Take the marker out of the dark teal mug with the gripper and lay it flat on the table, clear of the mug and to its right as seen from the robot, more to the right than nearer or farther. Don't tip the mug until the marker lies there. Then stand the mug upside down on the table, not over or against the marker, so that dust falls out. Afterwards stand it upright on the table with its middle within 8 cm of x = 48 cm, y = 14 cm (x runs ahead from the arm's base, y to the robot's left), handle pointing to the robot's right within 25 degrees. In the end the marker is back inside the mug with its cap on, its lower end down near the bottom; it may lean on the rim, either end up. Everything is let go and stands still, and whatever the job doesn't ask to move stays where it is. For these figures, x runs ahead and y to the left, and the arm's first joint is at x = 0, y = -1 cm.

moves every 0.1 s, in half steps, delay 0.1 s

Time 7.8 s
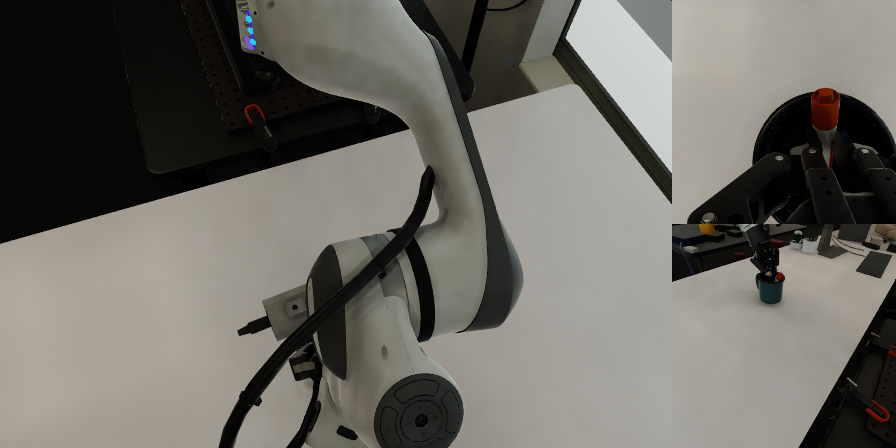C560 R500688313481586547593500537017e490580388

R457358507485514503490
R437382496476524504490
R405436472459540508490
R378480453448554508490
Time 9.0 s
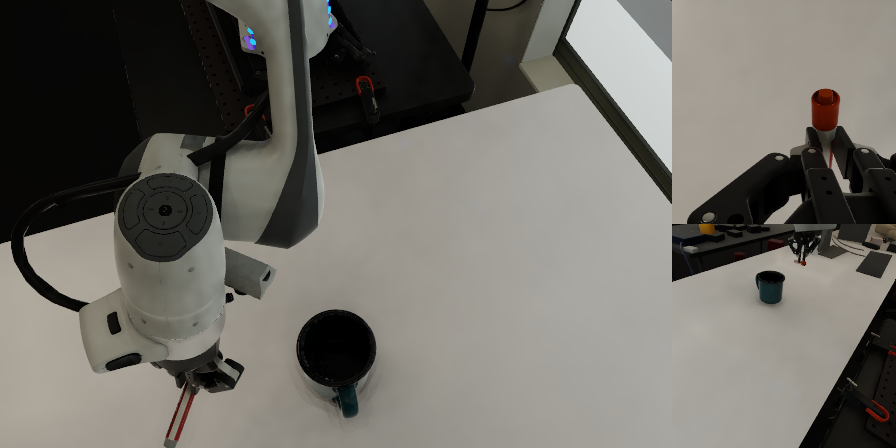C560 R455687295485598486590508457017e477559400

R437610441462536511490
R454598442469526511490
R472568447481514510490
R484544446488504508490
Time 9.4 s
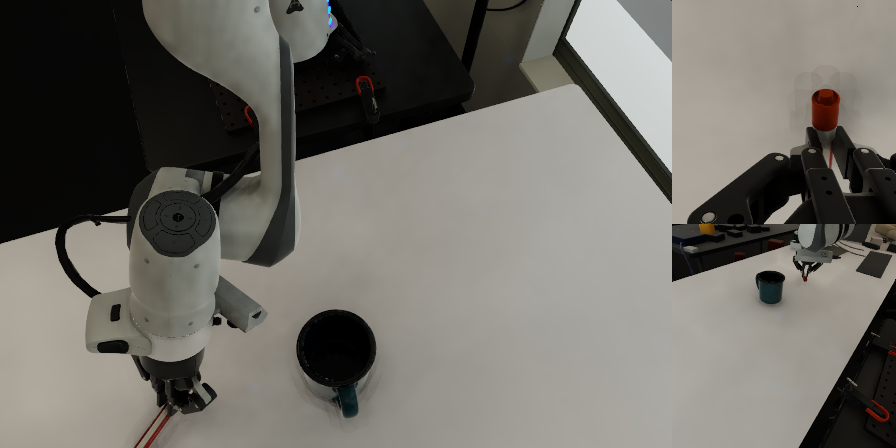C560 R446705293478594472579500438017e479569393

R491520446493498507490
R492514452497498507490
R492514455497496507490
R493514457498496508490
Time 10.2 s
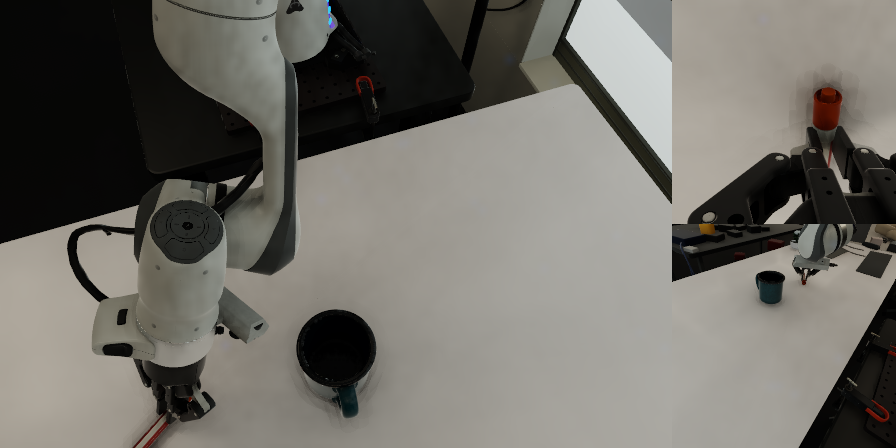C560 R445708292476592469577498436017e481573390

R495514463499496506490
R495514467499496506490
R496514469501496504490
R496514469501496504490
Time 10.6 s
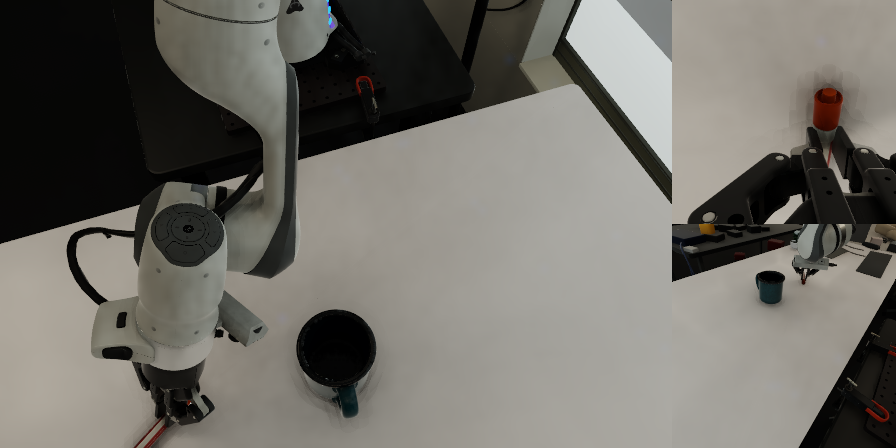C560 R444708290476592469577499436017e481574390

R497514471501496504490
R498514475501496504490
R498514479
R501514483
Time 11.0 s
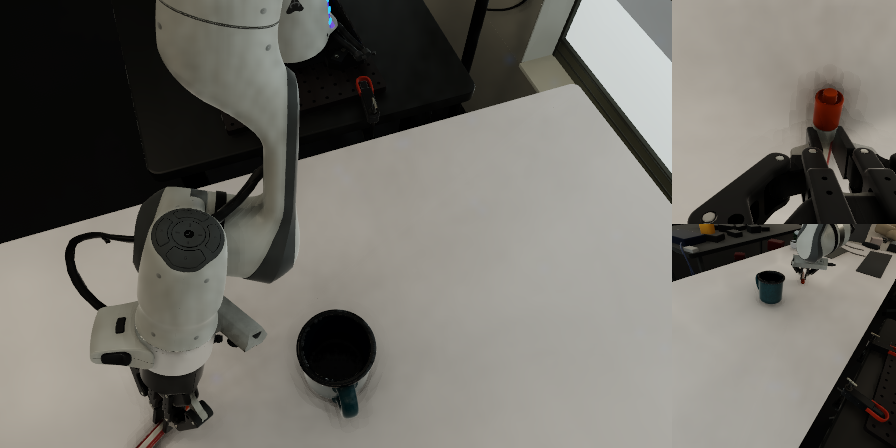C560 R444708289475592468577499436017e481575389

R500514486
R501514487
R501514487
R502514489
R502514489
R502514489
R502514489
R502514489
R502514489
R502514489
R502514489
R501512490501498502524
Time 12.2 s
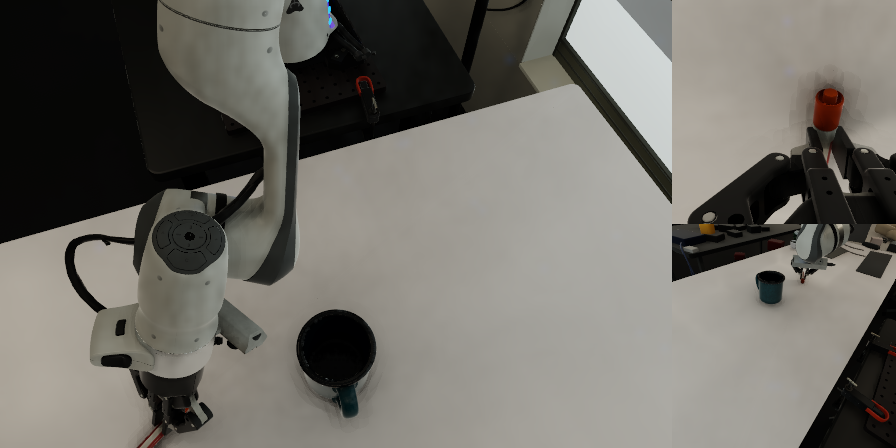C560 R444708288475591468577499437017e482576389

R501512490501498502524
R502512489501498502524
R502498482499496503515
R505490489501498502507
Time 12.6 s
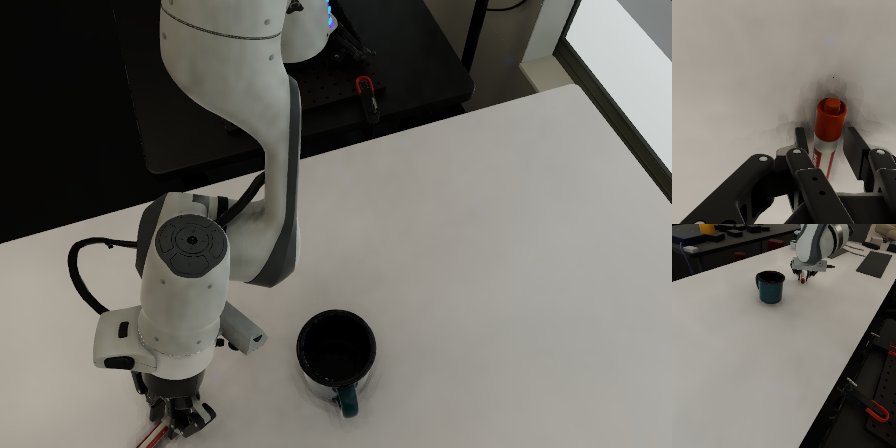C560 R444710288475591468578500437037e482577389

R501482497
R509462503503498501500
R519444507504496499500
R538412511509488499508
R557382513512482497508
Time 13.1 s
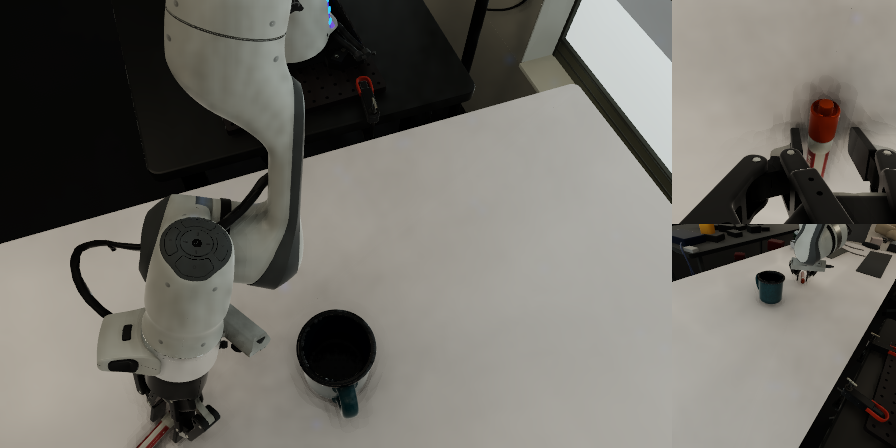C560 R445710288474592469578501438042e483576389

R582354515520470494505
R603338518528462491500
R626344517536448489500
R639356511540440488500
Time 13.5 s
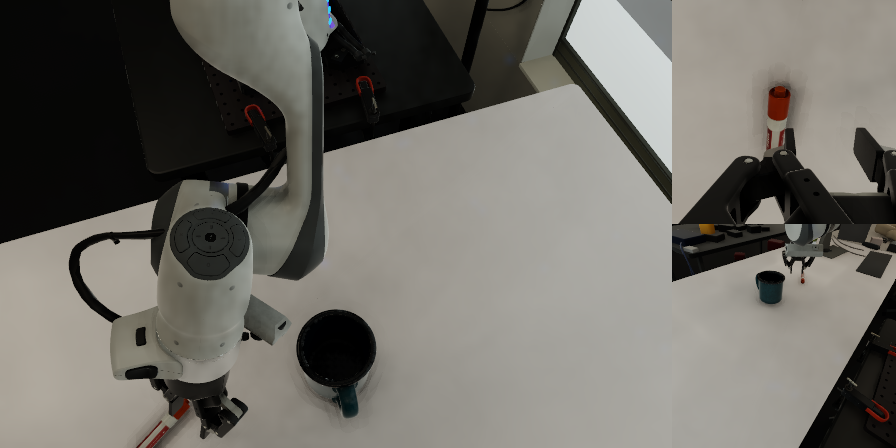C560 R457698288480595476585505448049e484568393

R649382500544430487500
R652408491549426487500
R651434482548426485500
R645454474546430486500
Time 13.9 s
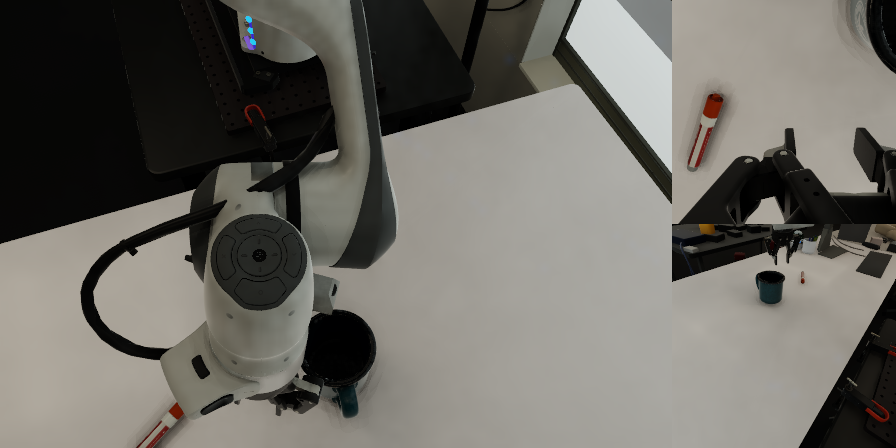C560 R485684291492600500599508485049e484565396

R621470466537438487500
R600478463531448489500
R568480462521460491500
R548474464514470493500
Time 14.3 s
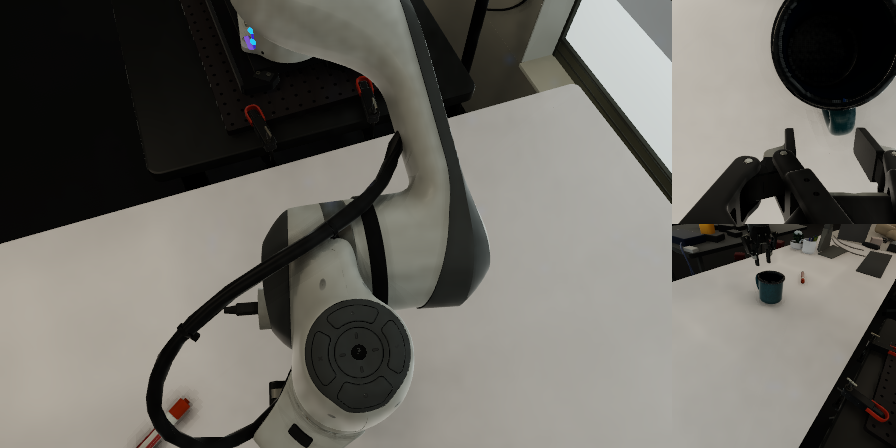C560 R503684291495598518599502513049e487575390

R524468467507482496500
R509460470503488498500
R500456474499492498500
R497454478497494499500
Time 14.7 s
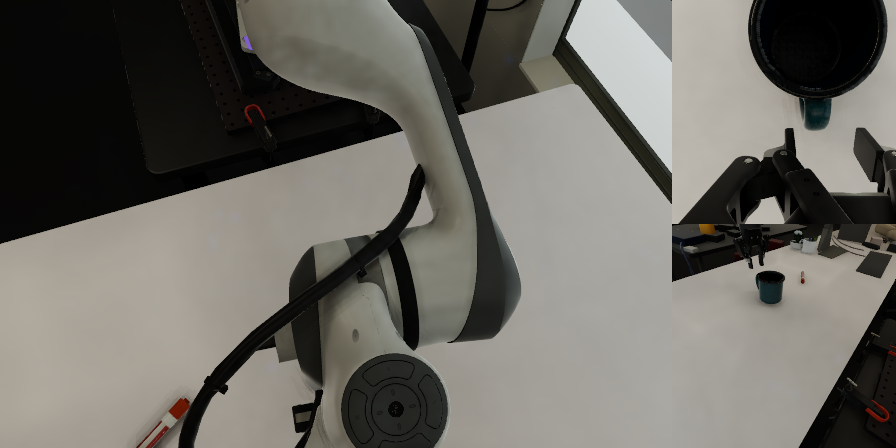C560 R507686289495597522598500520049e488583386

R498454482
R497454485
R497460488
R497472495
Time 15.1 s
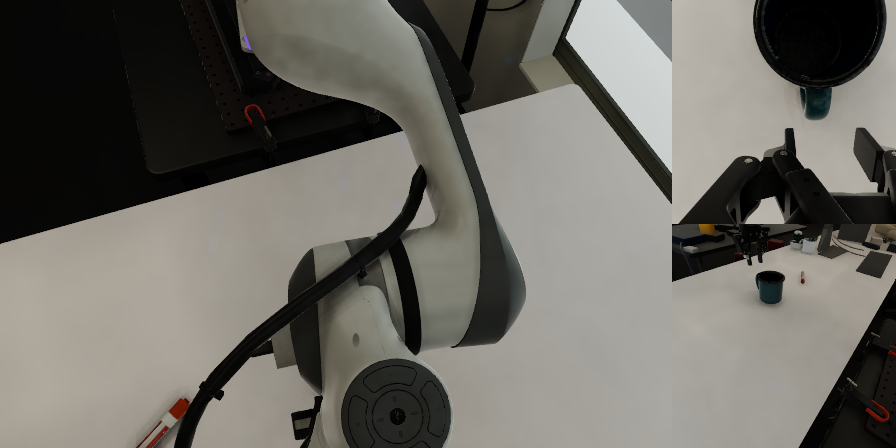C560 R507683287495598521598500521049e489584386

R496484501
R496494505
R496498505
R496500505
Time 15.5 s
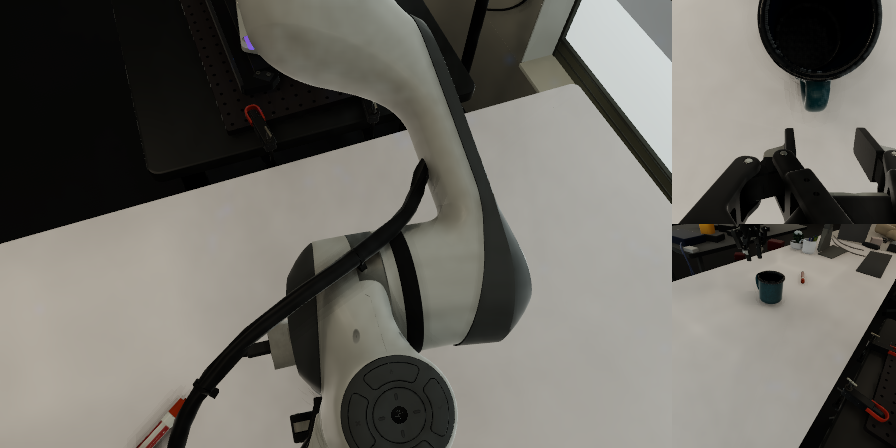C560 R507680286496598520598500522049e488584386

R496500505
R496500505
R496500505
R496500505
R496500505
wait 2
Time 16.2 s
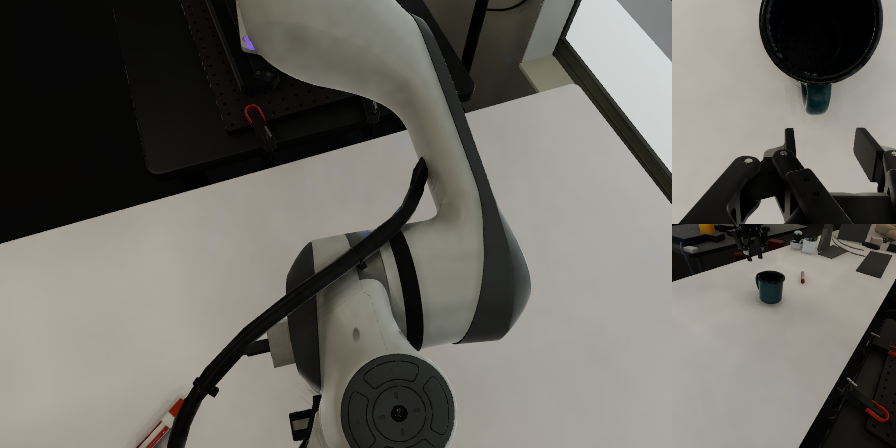C560 R506680287495598521598500522049e488583386

hold
hold
R502502496
R502502496
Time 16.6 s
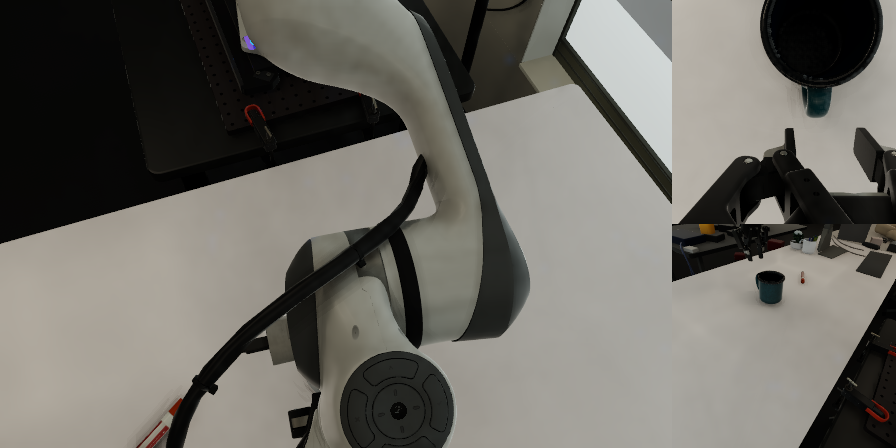C560 R506680287495598521598500522049e488583386

R501502494
R501506494500500500500
R502512496503500501500
R503526498507498500500
R505540497511496502500
R506562501514494503500
R503580501514494503500
R502596506509494503500
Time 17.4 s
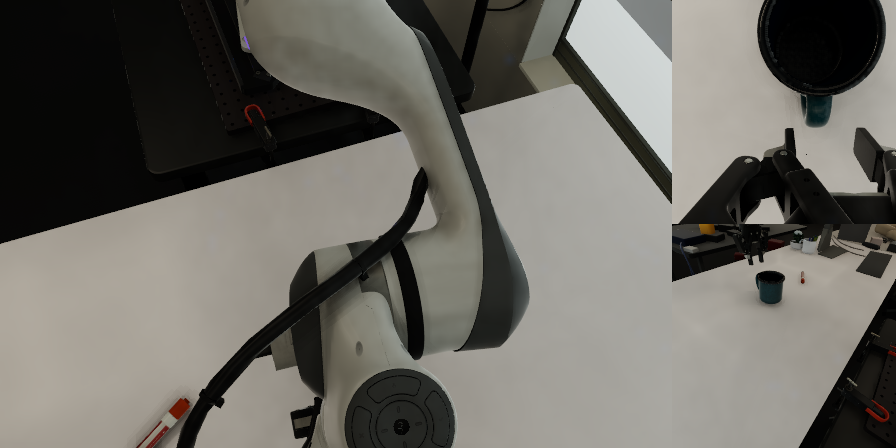C560 R506684289494597525597500523049e489586385

R501604509507496503500
R500592507
R501580504
R501556502
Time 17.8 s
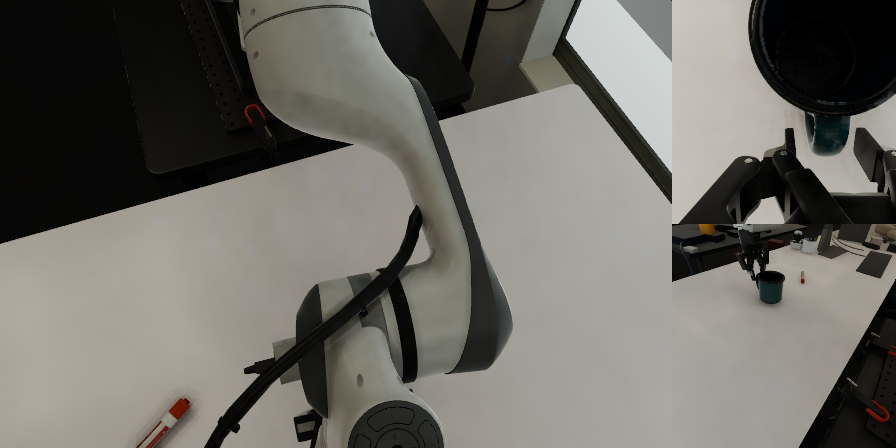C560 R506698292493595530597500524049e489594383

R500538500
R501522497
R499512496
R500508493
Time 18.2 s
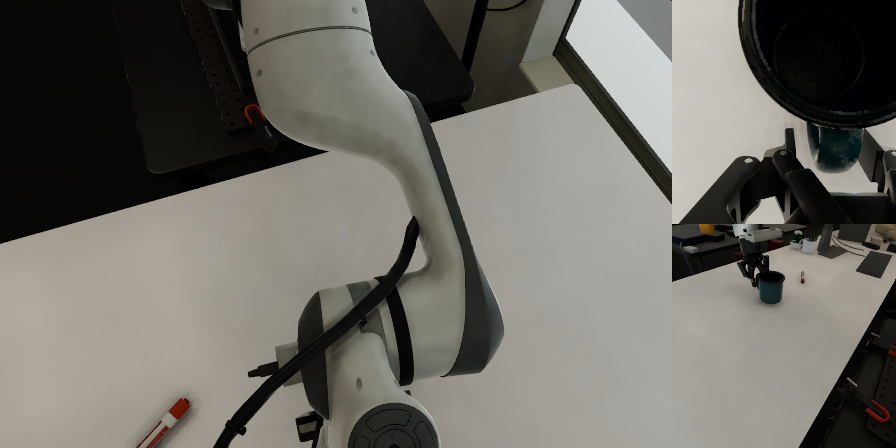C560 R506703293493595529597500524049e489595383

R498508494
R498508494
R498508494
R498508494
R498506494
R498504494
R500502493
R501500494498498501460
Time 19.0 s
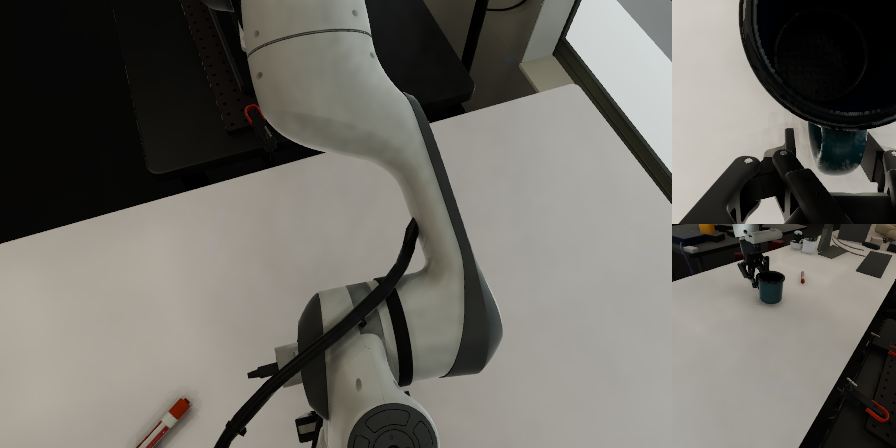C560 R506704293493595529597500525049e489596383

R503498493498500501460
R502498496500500500460
R501498497500500500465
R500500500500500500474
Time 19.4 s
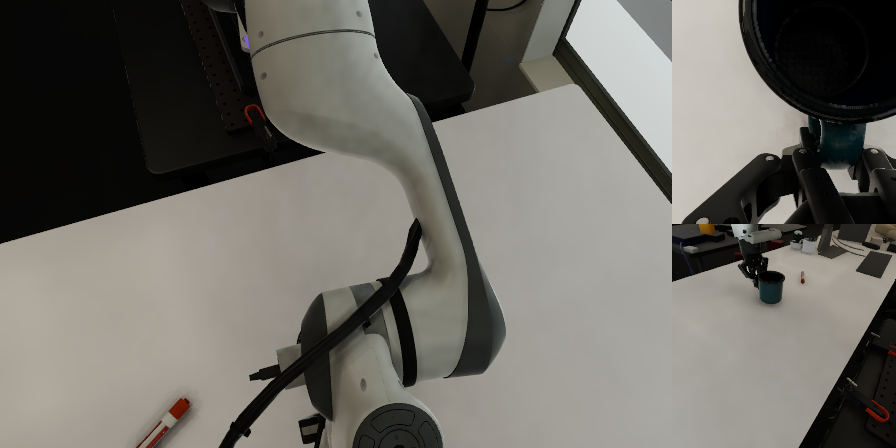C560 R506704292492596528597501526023e490596383

R498500501502500499477
R498500501502500499477
R499500503502500499477
hold
R498494504
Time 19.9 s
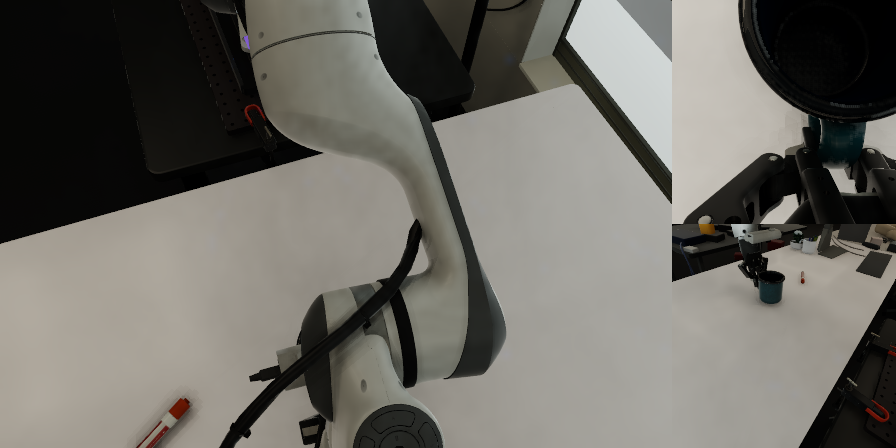C560 R506704292492596528597501526023e490596383

R499486506
R497470514
R495452522
R491422537
R489394553
R488374573499510498490
R488366587497516499490
R489374600493534497490
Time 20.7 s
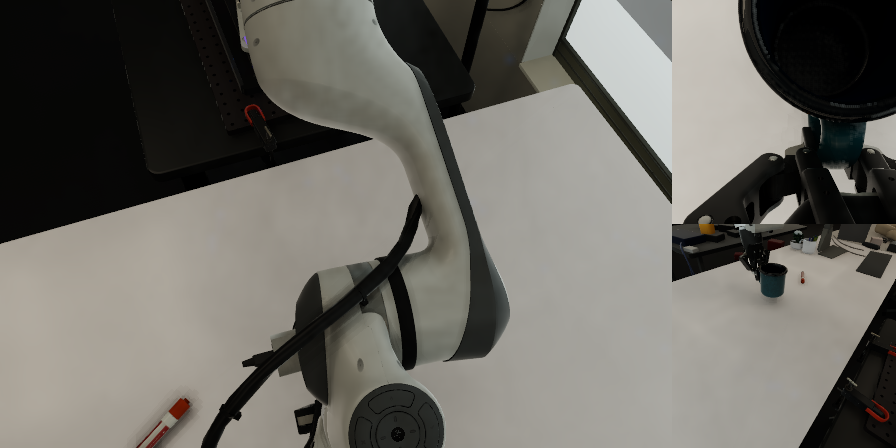C560 R505694294492596528597501525023e489587385

R493386613491548497490
R495410616484566498490
R494428619478578500490
R496446618471586503490
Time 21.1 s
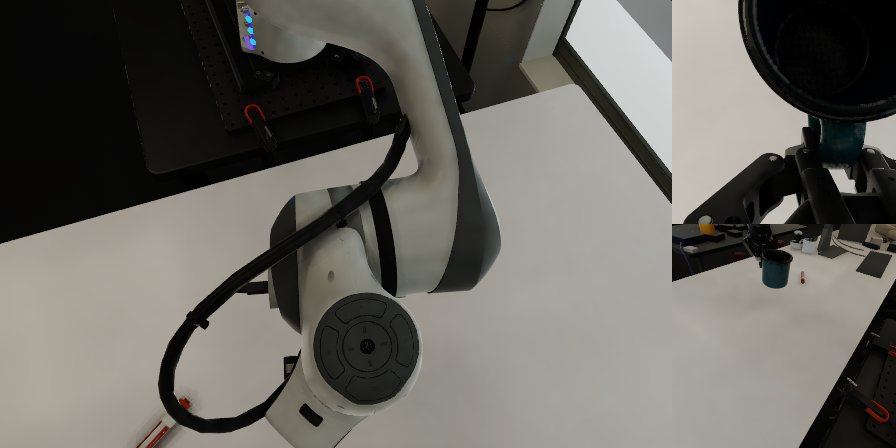C560 R504681301498598522600501503023e486568394

R497456619466588506490
R498466621460588512490
R501472621458588516490
R500476620459586522490
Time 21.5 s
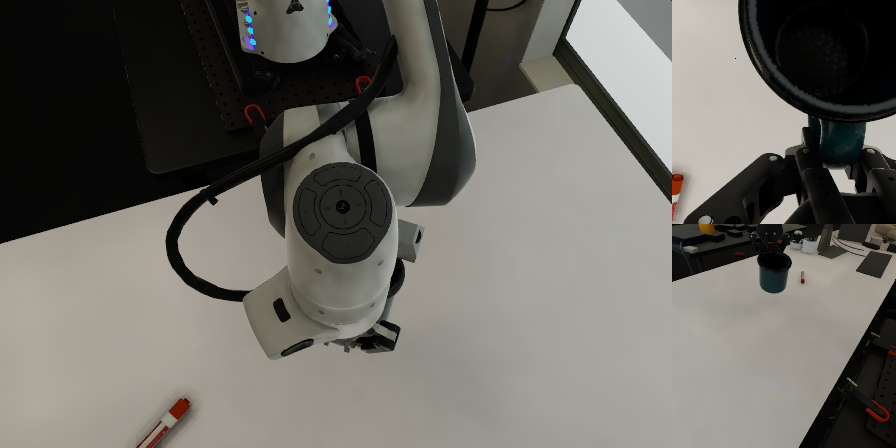C560 R502678309499600504592503461023e486553407

R500478617460584526490
R499478608464578526490
R500478587471560517490
R500478579472560519490
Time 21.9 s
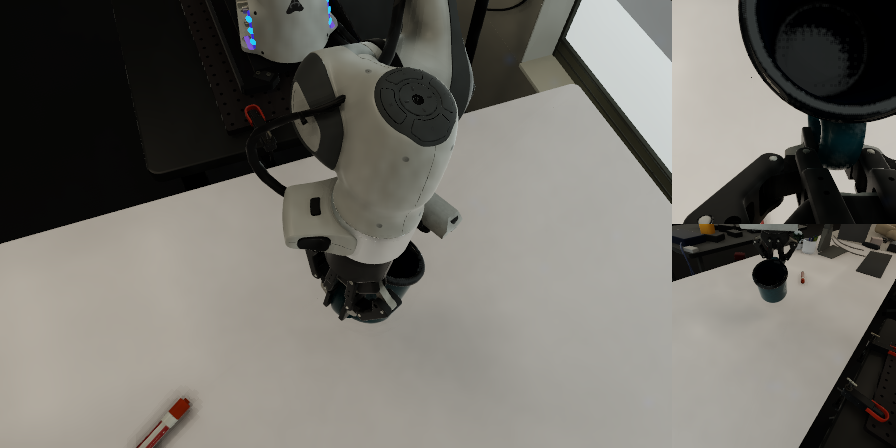C560 R502678320481597489570506428024e491545418

R497480572475556517490
R496482570477556520490
R497484564484544515490
R497482557489534512490
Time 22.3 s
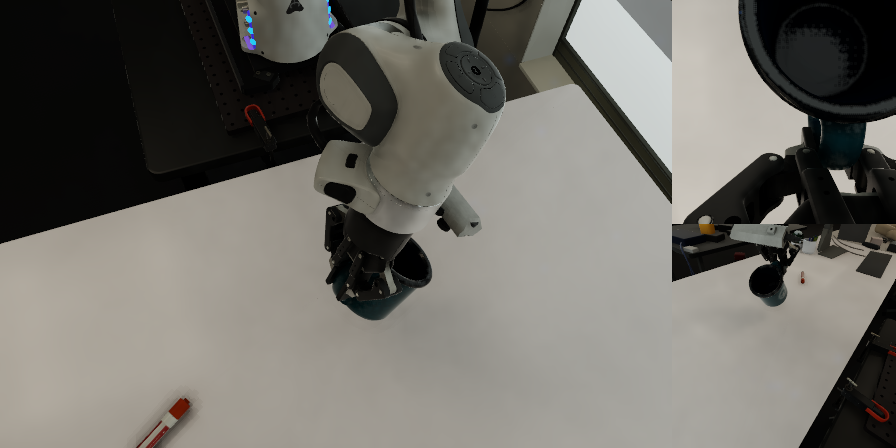C560 R502677326466593484547503412024e494543423

R495482547492522506490
R492482539496512501490
R491484534497508499490
R493484533
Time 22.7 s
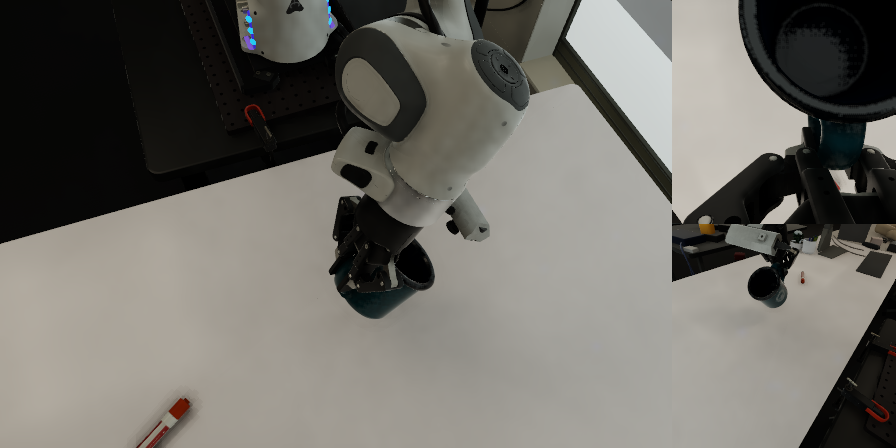C560 R502677328460590485538501408024e496543424

R496484534
R499484534
R499484532
R500486526
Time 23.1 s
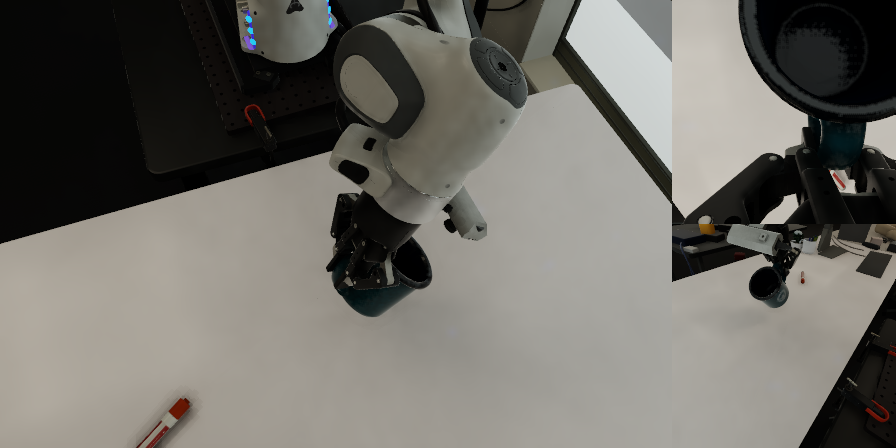C560 R501677329460590485536501407024e495542424

R499490517
R500494507
hold
R501502497
